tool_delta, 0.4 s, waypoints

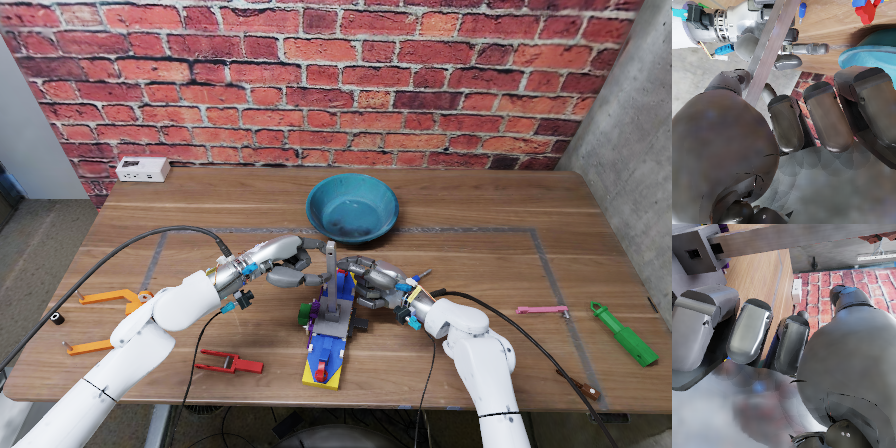R 12 735 522, -96 -20 19, 3 -77 -64, 32, tips -21 -135 248, -18 -175 248, -3 -137 150, 18 -140 143, 34 -151 127. L -11 667 463, 86 49 -14, 17 -2 99, 14, tips -42 154 234, -42 175 234, -19 146 142, 0 150 131, 19 159 122. Camera 890, 0 75 66, 100 0 0

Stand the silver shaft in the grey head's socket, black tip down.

R501501500500500500502t500499500i500501500m500500500 L509499505500500500486i500500500
